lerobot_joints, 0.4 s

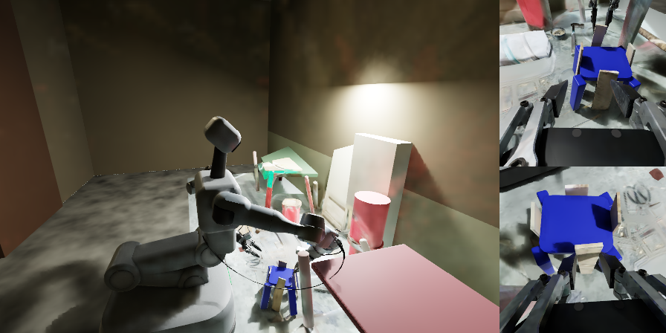R joints 16 68 -88 60 24 38 -66, 415 -68 211, -45 32 -83, 47 88 8, 33. L joints 96 -35 15 -126 -25 1 -30, 244 76 250, 72 -43 -54, -49 -87 4, 61. Camera -134 -1059 1161, 26 92 -29, 96 -27 0
{"right_j1.pos": 15.8, "right_j2.pos": 67.6, "right_j3.pos": -87.7, "right_j4.pos": 59.9, "right_j5.pos": 24.3, "right_j6.pos": 38.2, "right_j7.pos": -65.5, "right_grip.pos": 33, "left_j1.pos": 96.2, "left_j2.pos": -34.7, "left_j3.pos": 14.7, "left_j4.pos": -126.2, "left_j5.pos": -24.8, "left_j6.pos": 1.2, "left_j7.pos": -30.0, "left_grip.pos": 60}

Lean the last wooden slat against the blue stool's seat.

{"right_j1.pos": 14.8, "right_j2.pos": 67.4, "right_j3.pos": -87.6, "right_j4.pos": 58.8, "right_j5.pos": 24.9, "right_j6.pos": 39.3, "right_j7.pos": -65.6, "right_grip.pos": 0, "left_j1.pos": 96.2, "left_j2.pos": -34.7, "left_j3.pos": 14.7, "left_j4.pos": -126.2, "left_j5.pos": -24.8, "left_j6.pos": 1.2, "left_j7.pos": -30.0, "left_grip.pos": 61}
